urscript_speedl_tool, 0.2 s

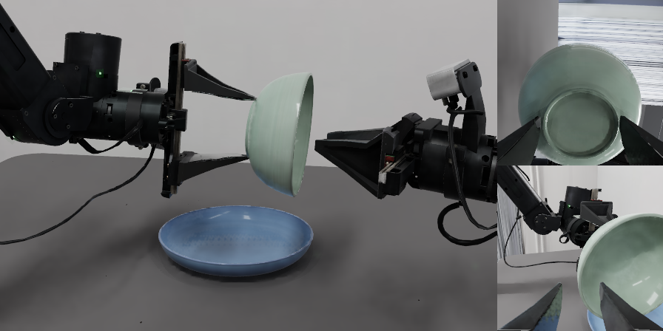R 80 156 602, -89 -4 45, 45 2 89, 30. L -6 161 699, 99 7 -8, 7 -100 5, 62. Camera 344, 0 28 96, 100 0 0

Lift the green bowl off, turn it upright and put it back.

speedl(in_tool([0.004, 0.005, 0.003, -0.03, 0.01, -0.03]), a=5) # right
rq_move(171) # right
speedl(in_tool([0.002, 0.003, 0.001, 0.00, -0.01, 0.02]), a=5) # left
rq_move(124) # left
